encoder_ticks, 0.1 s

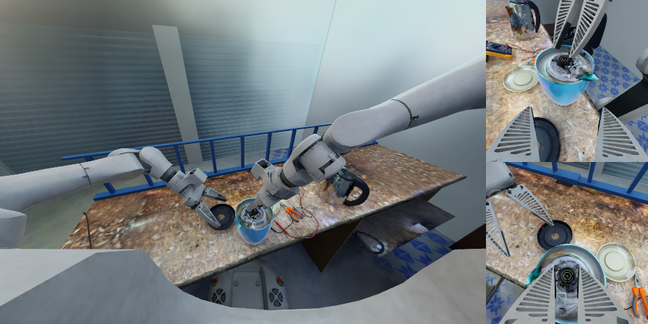R joints 37 -50 -134 -146 128 -17 -44, 142 -15 217, 35 33 -88, 67 -74 -1, 39. L joints 46 77 55 -111 -35 11 -65, 151 119 171, -9 -71 -70, -99 10 3, 118. Base. Camera -221 26 656, 84 0 -54, 0 -100 0
2465,1482,518,386,3506,1849,1553,39,2566,2925,2675,786,1645,2172,1311,118,0,0,2048

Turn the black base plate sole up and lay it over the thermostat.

2489,1531,561,469,3537,1773,1630,30,2570,2928,2678,784,1643,2170,1303,120,0,0,2048
